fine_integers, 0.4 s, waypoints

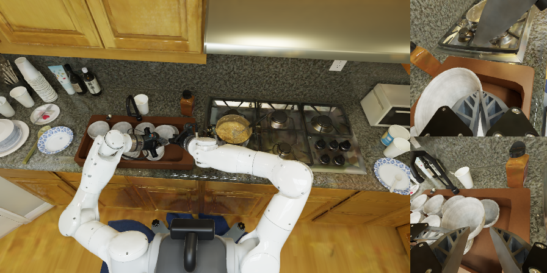R 528 98 223, 66 45 -60, 31 -89 -33, 27. L 526 158 167, 47 -60 -65, -88 -37 -30, 2. Camera -81 -24 1113, 56 -1 -83, 2 -100 2
52818,9762,22254,-24671,-2211,-10763,2667,52626,15845,16729,21270,-16228,11973,177

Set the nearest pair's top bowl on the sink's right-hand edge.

52097,13208,22000,-24885,-2355,-10256,2629,47191,16763,19272,20660,-16797,11954,0
